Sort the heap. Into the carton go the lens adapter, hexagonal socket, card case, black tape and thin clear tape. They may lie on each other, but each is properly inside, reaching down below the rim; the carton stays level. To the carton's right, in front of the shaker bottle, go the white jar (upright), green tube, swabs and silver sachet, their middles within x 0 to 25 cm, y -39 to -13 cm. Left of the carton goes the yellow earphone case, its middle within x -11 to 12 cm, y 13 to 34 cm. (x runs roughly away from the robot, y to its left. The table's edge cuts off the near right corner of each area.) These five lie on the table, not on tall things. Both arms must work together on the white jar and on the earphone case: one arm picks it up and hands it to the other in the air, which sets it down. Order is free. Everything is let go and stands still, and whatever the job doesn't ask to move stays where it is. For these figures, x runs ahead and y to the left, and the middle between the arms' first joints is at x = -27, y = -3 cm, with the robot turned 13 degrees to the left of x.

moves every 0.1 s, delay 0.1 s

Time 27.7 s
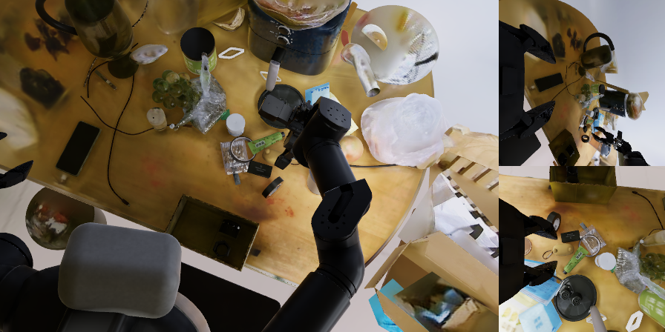C576 R518847347472596497539514591057e537739276 L366800341555559559573500432092e359780226

R496515500
R497513500
R498510500
R498507500
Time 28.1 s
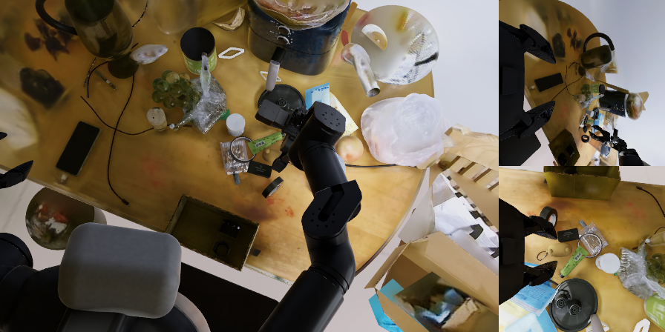C576 R517852347472596497539514591057e534743277 L366800341555559559573500432092e359780226

R498504500
R499501500e501505497
hold
R497500500
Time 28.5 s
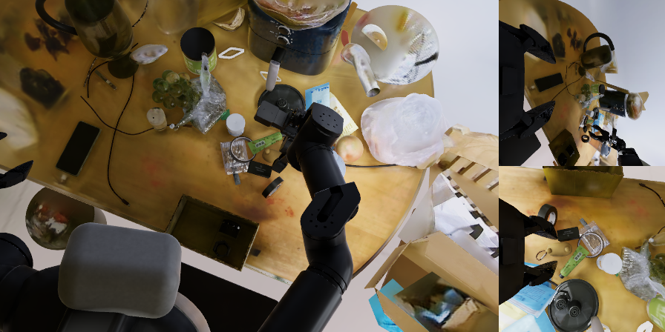C576 R517853347473596497539514591057e533744277 L366800341555559559573500432092e359780226

hold
hold
hold
hold
R500500500500500500460
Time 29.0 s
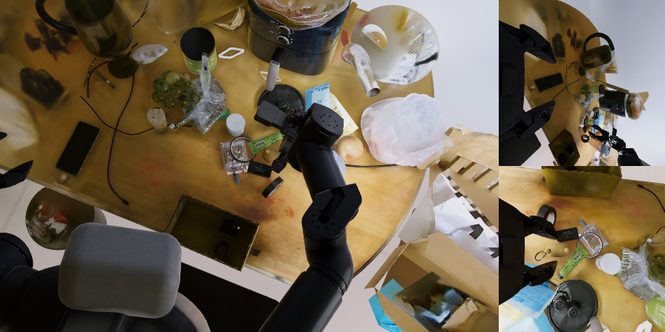C576 R517853347472596497539514591057e534745276 L366800341555559559573500432092e359780226

R500500500500500500460
R500500500500500500460
R500500500500500500462
R500500500500500500462
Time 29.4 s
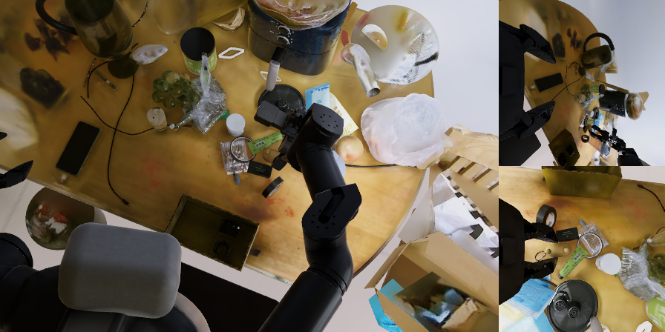C576 R517853347472596497539514591039e534745276 L366800341555559559573500432092e359780226

R500500500500500500462
R499490500
R499480500
R493466502
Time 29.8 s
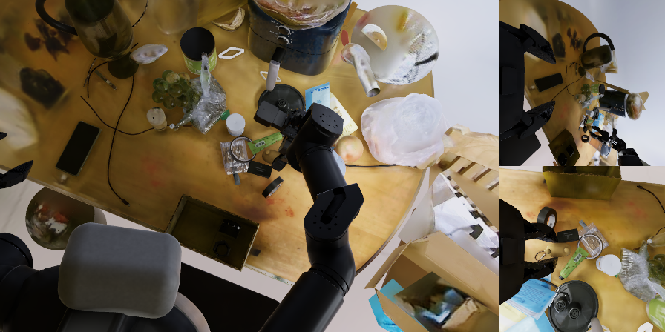C576 R517851346473596496539515591039e535743276 L366800341555559559573500432092e359780226

R487458501
R483464501
R484475501
R491488500
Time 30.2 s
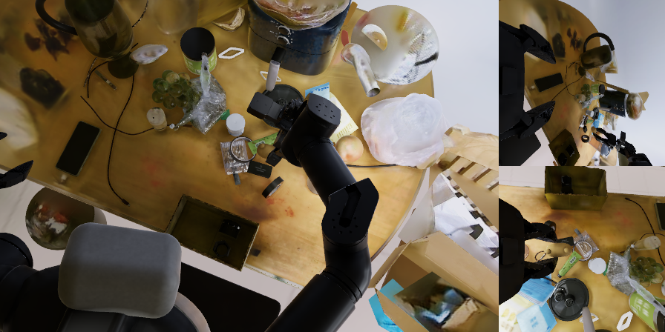C576 R512838346473596497539514591039e541735275 L366800341555559559573500432092e359780226

R497495501e502502498
Re502504497
hold
hold
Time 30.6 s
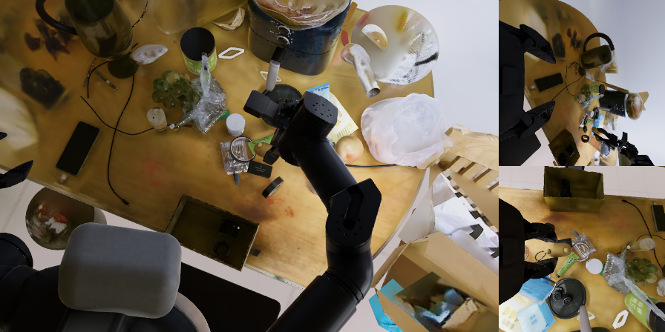C576 R511836346473596497539514591039e542734275 L366800341555559559573500432092e359780226

hold
hold
R485497496501497503490 L516503498499504500470
R471494492502493505490 L532506497498509500470
R453490488502490509490 L550509495497514501474
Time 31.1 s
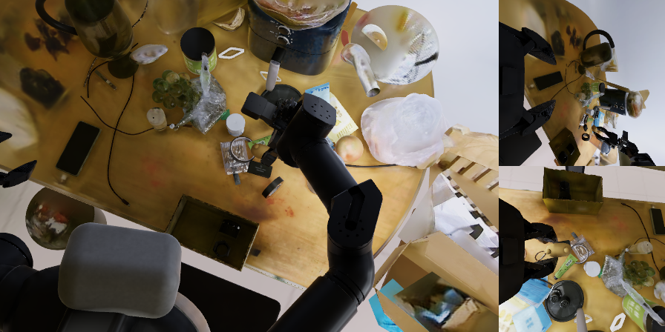C576 R507835345470595497536514592039e543734274 L370801340557560557571500429081e358780226

R443488486503488511490 L560511494497517501488e479491507
R440488485503487511490 L566511493497519501500e475491513
R440489484502487511490 L565513490496519501500
R440488485503488511490e495514499 L565512491496519501500
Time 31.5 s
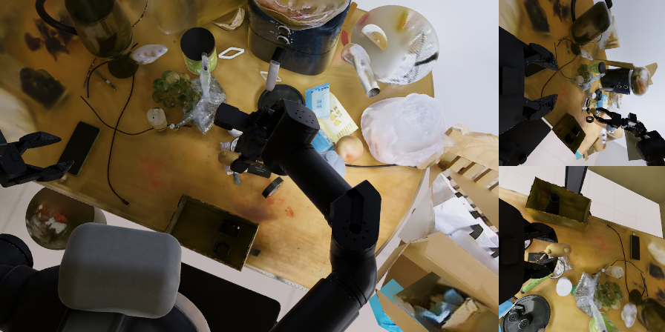C576 R485830339457590494517515597039e544735273 L393805338567563539552497415062e351778231

R438488484503487511490e493517500 L565511493497518501500
R448490485502489510490 L566510493497518501500
R460492489502492507490 L566511492496519500500
R480496495501496503490 L565511493497519500500
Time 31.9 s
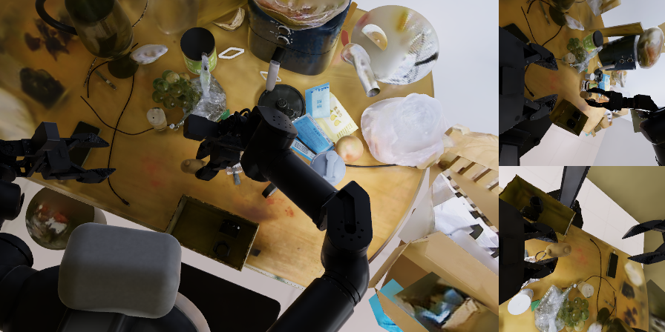C576 R463826333446584489499513599039e541740273 L420810335574565518529493405062e347779246

R492499499 L564512494497518501500
L553509494498515501500
L541507496498512501500
L521504498499506501500
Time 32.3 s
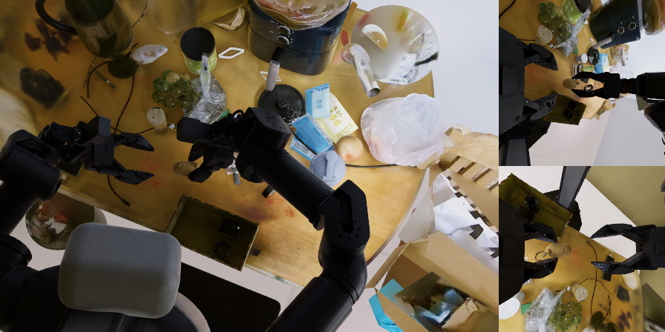C576 R459826332445583488497512599039e540740274 L443814333575566498507489401062e349781266

L507501500
hold
hold
hold
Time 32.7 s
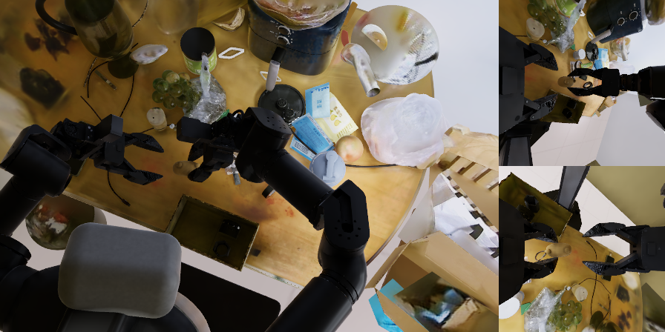C576 R459826332445583488497512599039e540740274 L446815333575566495503488401062e351782270

hold
L507507501
L515515500
L519516498
L518514497
L514511498
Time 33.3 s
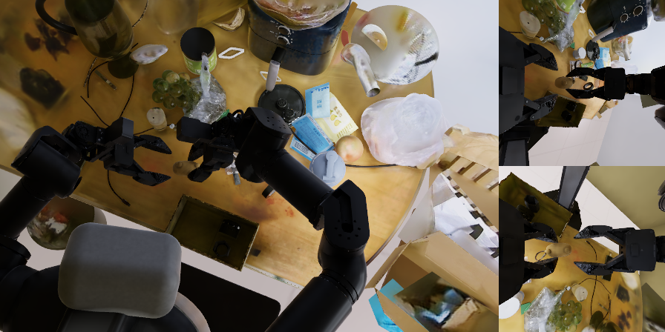C576 R459826332445583488497512599039e540740274 L451820333574567495504489401062e354783271

L512509498
L509506499
L507504499
L504502499
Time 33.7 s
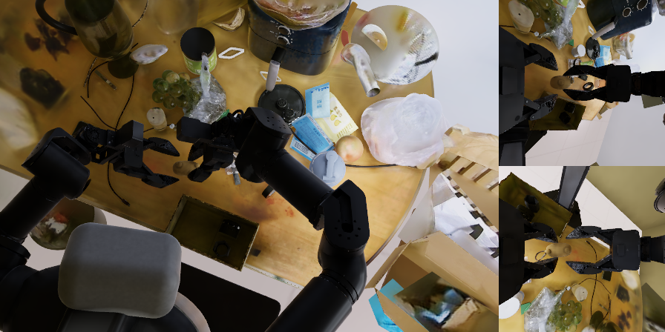C576 R459826332445583488497512599039e540740274 L455823332574567495504488401062e357784271

L502501499
hold
hold
L501500500500500499460
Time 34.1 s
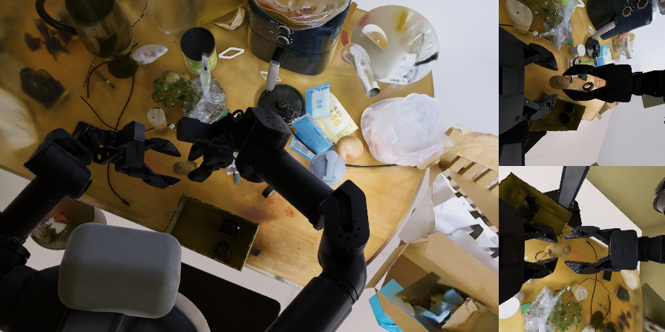C576 R459826332445583488497512599039e540740274 L456824332575567495503488401062e357785271

L501500500500500499460
L500500500499500500460
L500500500500500500463
L500500500500500500463
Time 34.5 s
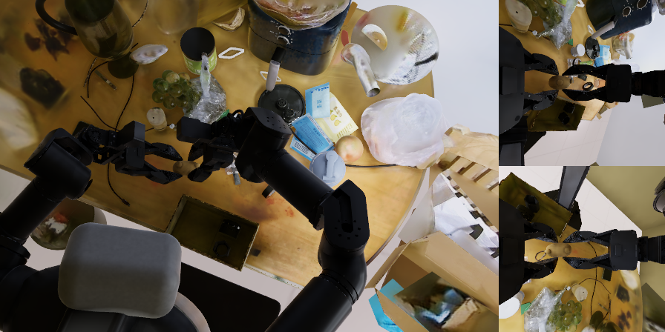C576 R459826332445583488496512599039e540740274 L456824332575566495503488401038e357785271

L500500500500500500463
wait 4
R500500500500500500522
R500500500500500500522
R500500500500500500519
